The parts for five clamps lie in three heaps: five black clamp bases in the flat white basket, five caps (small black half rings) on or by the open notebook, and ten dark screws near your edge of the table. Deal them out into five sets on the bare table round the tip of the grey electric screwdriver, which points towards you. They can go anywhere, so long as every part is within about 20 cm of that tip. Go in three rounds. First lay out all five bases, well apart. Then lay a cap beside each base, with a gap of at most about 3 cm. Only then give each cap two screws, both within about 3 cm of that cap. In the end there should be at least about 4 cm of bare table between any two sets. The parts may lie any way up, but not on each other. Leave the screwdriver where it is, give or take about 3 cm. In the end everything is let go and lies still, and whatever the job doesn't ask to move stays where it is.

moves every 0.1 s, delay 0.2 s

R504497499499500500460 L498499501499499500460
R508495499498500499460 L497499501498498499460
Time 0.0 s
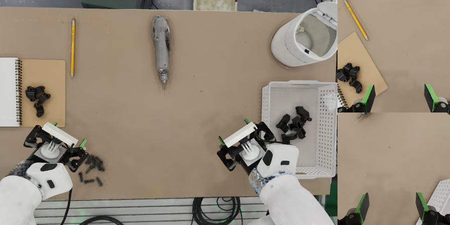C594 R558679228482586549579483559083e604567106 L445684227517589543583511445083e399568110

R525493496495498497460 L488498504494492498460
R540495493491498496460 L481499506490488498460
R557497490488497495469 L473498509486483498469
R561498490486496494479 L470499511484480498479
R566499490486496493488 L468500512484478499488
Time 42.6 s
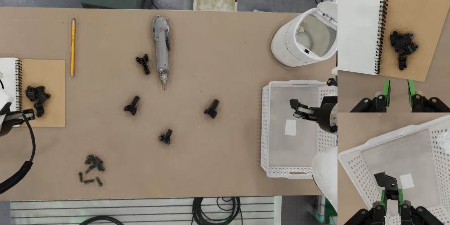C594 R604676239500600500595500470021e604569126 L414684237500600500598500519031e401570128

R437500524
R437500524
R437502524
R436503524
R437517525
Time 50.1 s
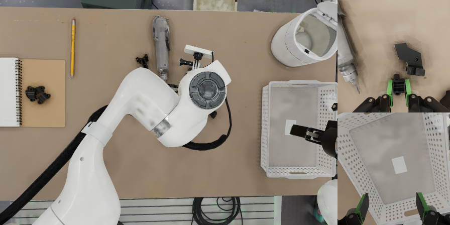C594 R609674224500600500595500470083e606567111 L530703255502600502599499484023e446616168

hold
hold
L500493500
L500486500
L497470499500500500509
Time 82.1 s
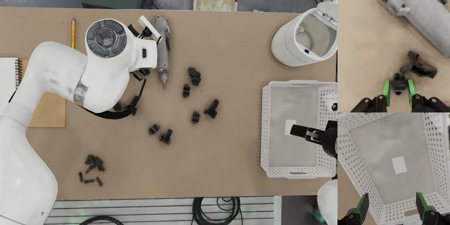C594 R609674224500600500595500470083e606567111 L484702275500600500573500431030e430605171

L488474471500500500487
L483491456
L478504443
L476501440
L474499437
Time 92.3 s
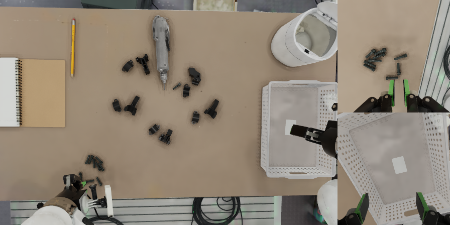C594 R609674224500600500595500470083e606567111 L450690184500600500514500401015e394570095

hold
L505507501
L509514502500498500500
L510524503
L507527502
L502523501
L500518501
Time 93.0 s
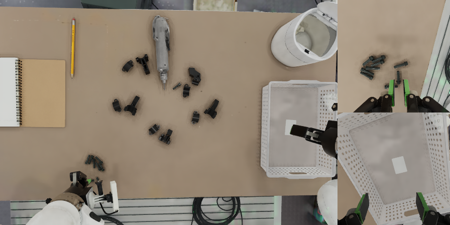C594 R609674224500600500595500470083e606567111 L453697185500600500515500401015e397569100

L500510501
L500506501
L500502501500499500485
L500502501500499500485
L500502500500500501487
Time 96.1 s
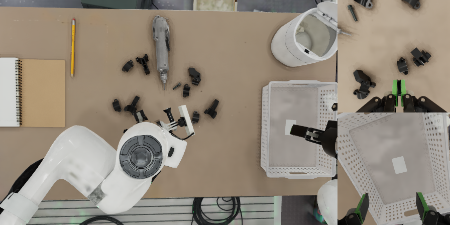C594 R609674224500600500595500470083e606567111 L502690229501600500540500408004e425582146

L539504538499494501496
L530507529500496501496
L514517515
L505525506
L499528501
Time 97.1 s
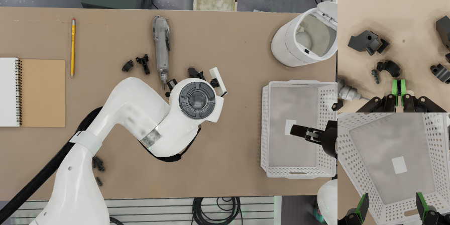C594 R609674224500600500595500470083e606567111 L523703248500600500548500412004e442607165

L500501501500500500510
hold
hold
hold
hold
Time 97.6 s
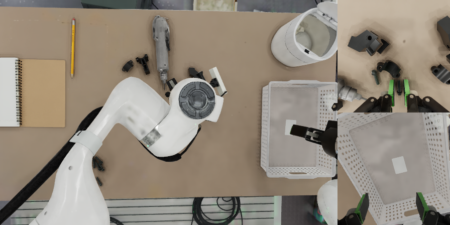C594 R609674224500600500595500470083e606567111 L523703248500600500548500413015e442606165

L500493500
L500485499
L491471492500496500500
L483462485500492500500
L466474471500487500500
L455491461500482500500
L449505455500480499500
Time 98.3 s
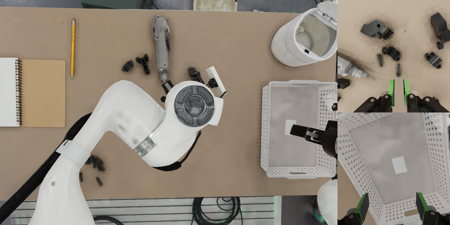C594 R609674224500600500595500470083e606567111 L518691245499600500556500417015e437598160

L449502455501479499500
L448499454501479499500
L448500454501479499500
L447501455500479499500
L448501456500479500500
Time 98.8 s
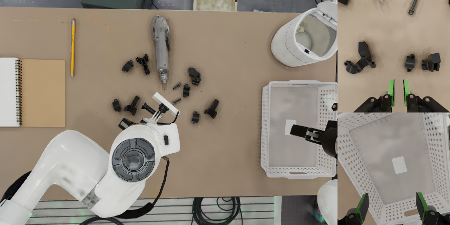C594 R609674224500600500595500470083e606567111 L492690222499600500583500444015e421577139

L449500455501479499500
L449500454501479499500
L448500454501479499500
L448500456500479500500
L455501461500482500500
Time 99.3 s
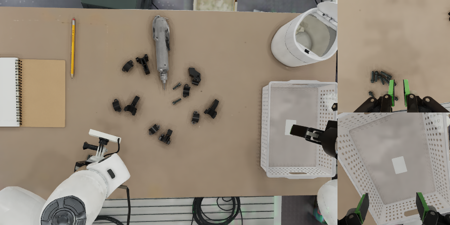C594 R609674224500600500595500470083e606567111 L465690199500600500598500481015e404569115

L460501466500484499500
L477500479501490499500
L488500489501495500500
L498501497
L499502499
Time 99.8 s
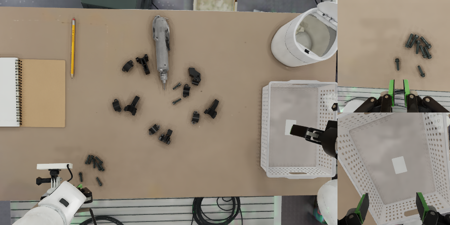C594 R609674224500600500595500470083e606567111 L446690183500600500600500508015e391570092

hold
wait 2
L500507505
L500514510500498500500
L500523510
L500526507500498500500
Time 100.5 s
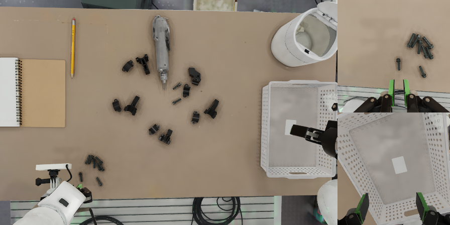C594 R609674224500600500595500470083e606567111 L445692184500600500600500510015e392570093

L500522502
L500518501
L500510500
L500505500
L500502500500500500485
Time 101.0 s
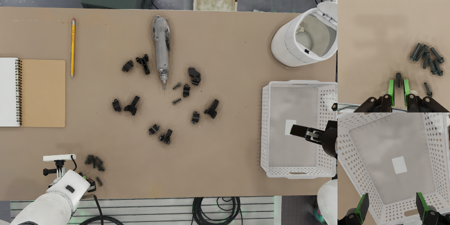C594 R609674224500600500595500470083e606567111 L445703186500600500599500512015e397568102

L500502500500500500485
L500502500500500500487
L500502499500500500495
L500497499
L500492499
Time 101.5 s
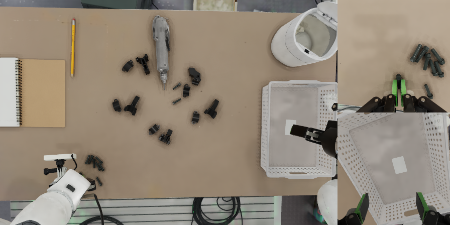C594 R609674224500600500595500470083e606567111 L445703186500600500599500512005e397568102

L500476499
L500462499
L500468499
L500482498
L500497499
L501497500
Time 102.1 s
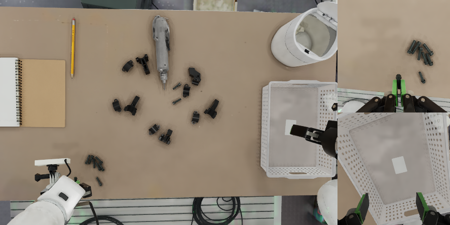C594 R609674224500600500595500470083e606567111 L445691186499600501599501512004e393570094

L500498499
hold
hold
hold
hold
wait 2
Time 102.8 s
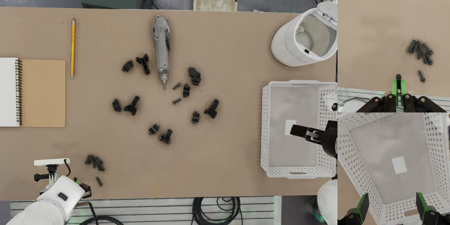C594 R609674224500600500595500470083e606567111 L445690186499600500599501512004e393570094

hold
L504499502
L507498503
L525498510500497500496
L539499516500495500496
L556501523500494500496
L560502526499493500496
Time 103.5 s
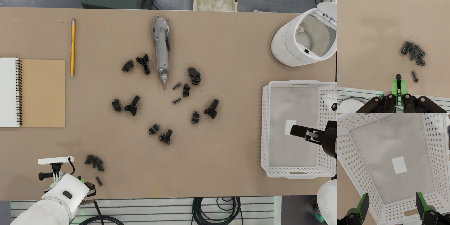C594 R609674224500600500595500470083e606567111 L452689189500600500599500514004e396569098

L563501527499493500496
L562500526500493501496
L561500526500493501496
L562500526500494501496
L562501528500494501496
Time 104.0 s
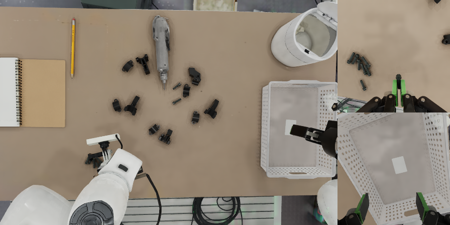C594 R609674224500600500595500470083e606567111 L483689201501600500596499526004e411570122

L562500528500493501496
L562500526500493501496
L562500526500493501496
L557501525500493501496
L551500524500494501496
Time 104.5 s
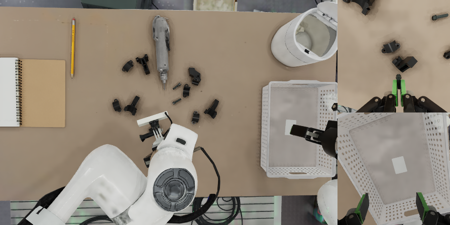C594 R609674224500600500595500470083e606567111 L516689214501600500593499538004e427581143

L533505517500496501496
L519510510
L506521504
L502527503
L501527501
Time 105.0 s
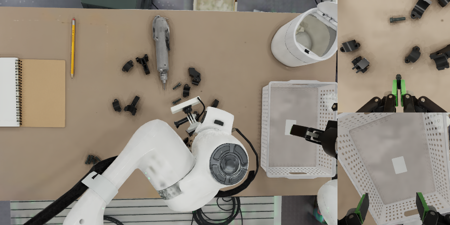C594 R609674224500600500595500470083e606567111 L534693222500600499590501544004e441595154

L501522501
L501511502
L500507502
L500503501501499500514
L501502501501499500511
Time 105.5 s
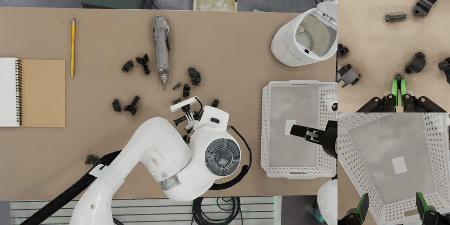C594 R609674224500600500595500470083e606567111 L535703222500600499590501544004e443598155

L501501501500500500510
hold
hold
hold
hold
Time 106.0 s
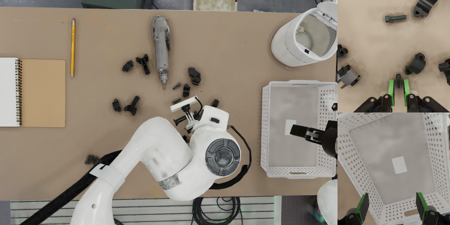C594 R609674224500600500595500470083e606567111 L535703222499600500590501545015e443598155

hold
L499492499
L498483498
L483467491
L470458484
L450471473
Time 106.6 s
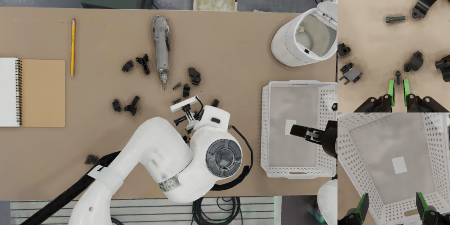C594 R609674224500600500595500470083e606567111 L534699222500600500589500545015e441595154

L440490467500499500500
L436505464
L437502465
L436499464
L436500464
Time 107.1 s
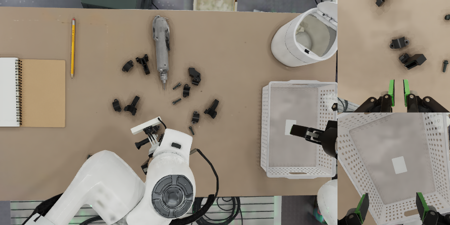C594 R609674224500600500595500470083e606567111 L507689208499600499589501546015e423577137

L436501465
L437500465501499499500
L441500467
L444501469
L463503480
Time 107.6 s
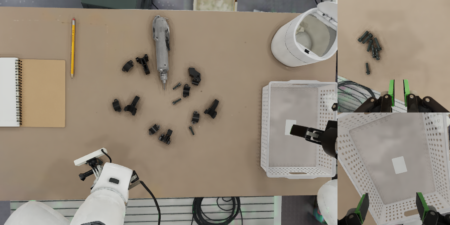C594 R609674224500600500595500470083e606567111 L474689190499600500589500546015e405568112

L478504489
L494504497
L498503499
hold
hold
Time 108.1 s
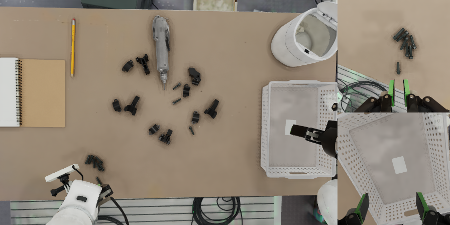C594 R609674224500600500595500470083e606567111 L460690182500600500589500546015e396569099

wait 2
L497507504
L495514509
L495523510
L496527508
L499523503
L499518502
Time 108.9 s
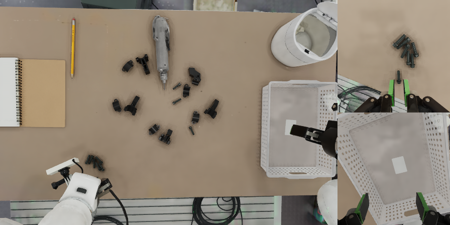C594 R609674224500600500595500470083e606567111 L459697185500600500589500546015e399568103

L499509501
L499505501
L499502501500499501485
L499502501500499501485
L498500500500500500487
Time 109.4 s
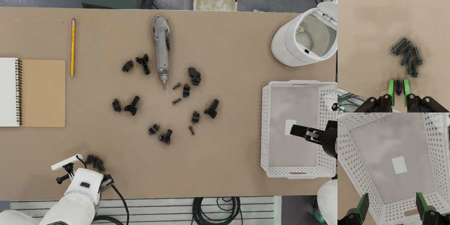C594 R609674224500600500595500470083e606567111 L459703186500600500589500546014e402568108

L500500500500500500495
L500500500
L501498501
hold
hold
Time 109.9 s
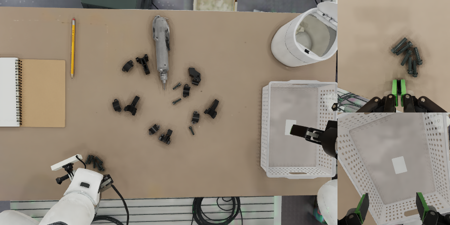C594 R609674224500600500595500470083e606567111 L459703186500600500589500547004e402568108

hold
hold
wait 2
L500495500
L500491500
L499478500
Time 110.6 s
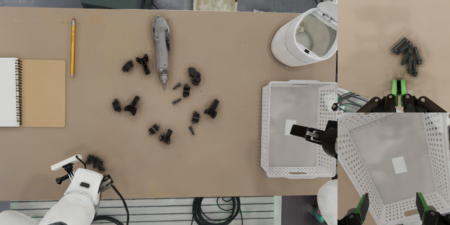C594 R609674224500600500595500470083e606567111 L459702186500600500589500547004e401568107

L498469500
L498473500
L499484499
L500498500
hold
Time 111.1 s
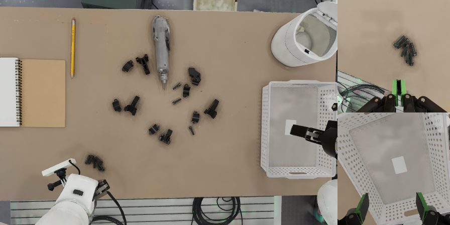C594 R609674224500600500595500470083e606567111 L458691186500600500589500547004e397569100

hold
hold
L504499503500499500496
L508498505500498500496
L526498514500494500496
L541500521500490501496
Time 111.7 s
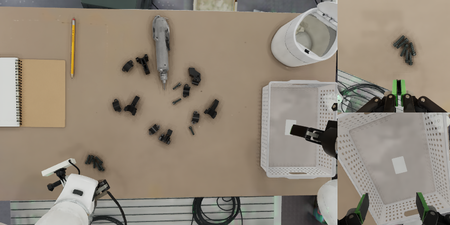C594 R609674224500600500595500470083e606567111 L459690186501600500588499547004e398569102

L557501530500487501496
L560501534500486501496
L561499535500486501496
L561499534500486501496
L562500534500486501496
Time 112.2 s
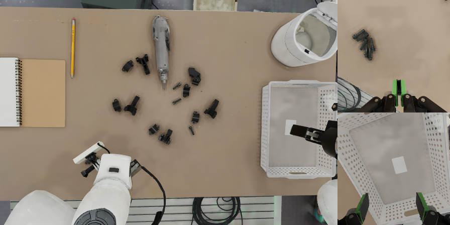C594 R609674224500600500595500470083e606567111 L484690199501600500576499565005e411570121

L562500534500485501496
L562500534500485501496
L562499535500486501496
L561499534500486501496
L560499534500486501496
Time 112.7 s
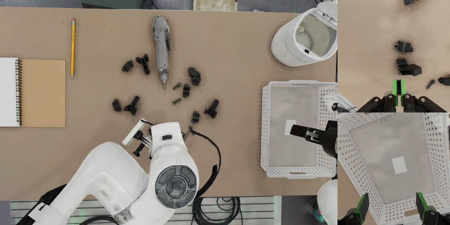C594 R609674224500600500595500470083e606567111 L517690216501600500556500583005e428582144

L548503528500489501496
L536507522500492501496
L518517513500495501496
L507525506
L500527502
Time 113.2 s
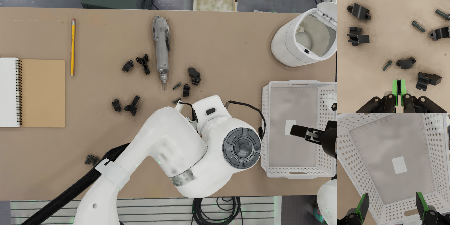C594 R609674224500600500595500470083e606567111 L541693228500600499539501592005e446603157

L500522502
L500512501
L500506501
L500502502501499500514
L500501502501499500511
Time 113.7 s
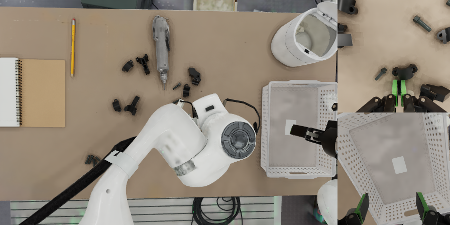C594 R609674224500600500595500470083e606567111 L542703229500600499538501592005e449608159

L500501501501500500510
hold
hold
hold
hold
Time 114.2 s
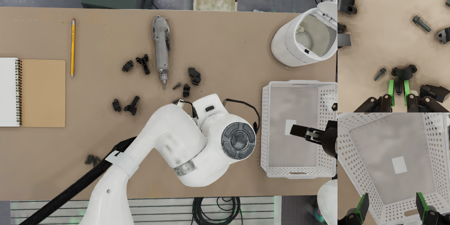C594 R609674224500600500595500470083e606567111 L542703229500600500538500593015e449607159

L500494501
L500486501
L496469498500500500523
L491457496499500500523
L474468490499500500520
L459486486499500500512
L445501481
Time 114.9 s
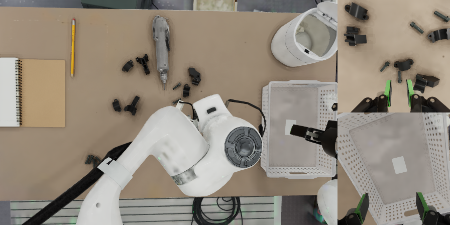C594 R609674224500600500595500470083e606567111 L539691229499600500537500593031e445601156

L440499479500499499500
L436498477
L438499478
L439500478
L439500479500499499500
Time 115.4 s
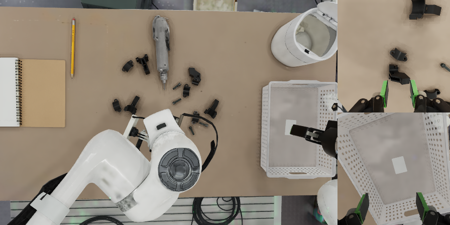C594 R609674224500600500595500470083e606567111 L509689220499600500536500593039e428581144

L439499478
L439499479
L439499479500499499500
L440499479
L447500481
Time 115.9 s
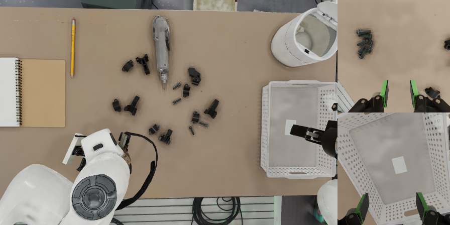C594 R609674224500600500595500470083e606567111 L476689210499600500534500594039e411571126

L453500484
L471502491
L485503495
L499502498
L501501500
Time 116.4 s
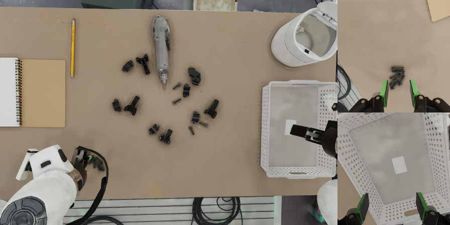C594 R609674224500600500595500470083e606567111 L453690202499600500534500594039e401568110

hold
hold
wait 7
L496507501500496500500
L492514502500492500500
L492523502500493500500
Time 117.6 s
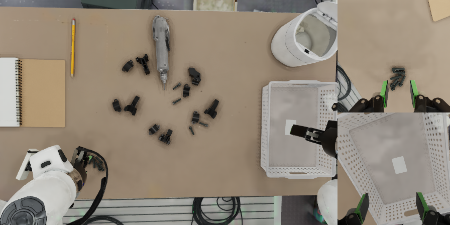C594 R609674224500600500595500470083e606567111 L452691202500600500533500594039e401568111

L496527502501496500500
L499524501
L499519501
L499509500
L500504501
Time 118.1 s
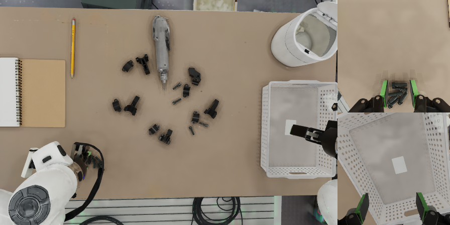C594 R609674224500600500595500470083e606567111 L450702202500600500525500597039e404568117

L500502501500500500461
L500502500500500500461
L499501500500500500464
L499500499500500500471
L499495499500500500471
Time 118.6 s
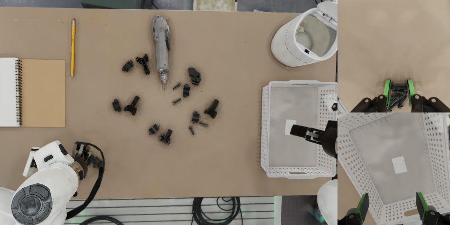C594 R609674224500600500595500470083e606567111 L450703203500600500525500597029e404568118

L499489499500500500471
L499474500
L499463499
L499469499
L499482498
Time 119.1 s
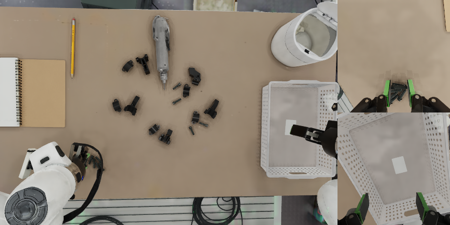C594 R609674224500600500595500470083e606567111 L450696203500600500525500597029e403568114

L500497500
hold
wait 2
L504500501500502500490
L508500502500505500490
L527501507500515500490
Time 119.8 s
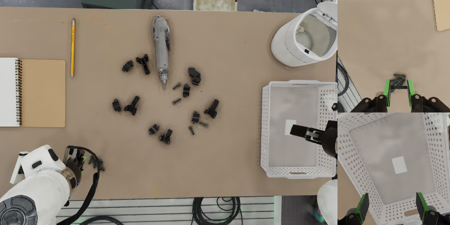C594 R609674224500600500595500470083e606567111 L450690203500600500526500597029e401568110

L542501512500525500490
L558501518500532500490
L561500520500536500490
L563499520500538500490
L563499519500538500490
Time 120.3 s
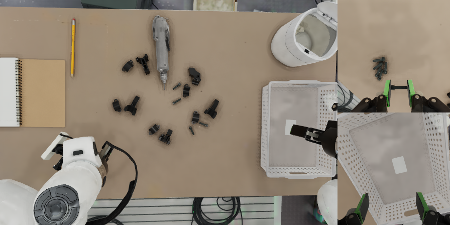C594 R609674224500600500595500470083e606567111 L469690208500600500564500577029e408569121

L552499517500531501490
L543499515500525501490
L522503509500514501490
L510508504500505500490
L500519501
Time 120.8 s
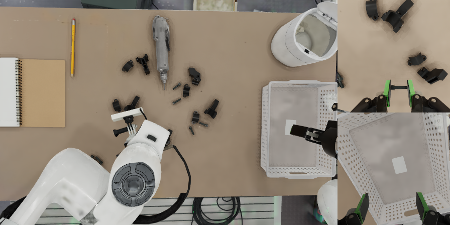C594 R609674224500600500595500470083e606567111 L497690216500600500595500530029e420575137

L501525501
L500527501
L500522502
L500511501
L500505500
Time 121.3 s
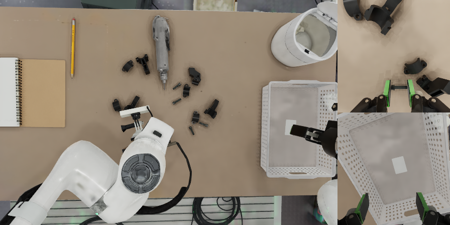C594 R609674224500600500595500470083e606567111 L498701216500600499596500527029e424579142

L500501501501500500514
L499501501501500500508
L499501501501500500508
L500500500
hold
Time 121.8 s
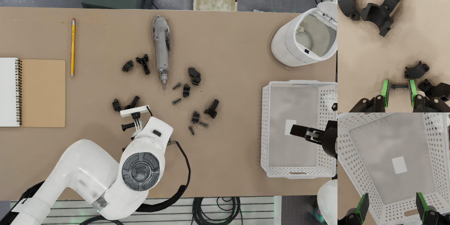C594 R609674224500600500595500470083e606567111 L498703216501600499596500527036e424579143

hold
hold
L500493500
L500487500
L497473499500499501508
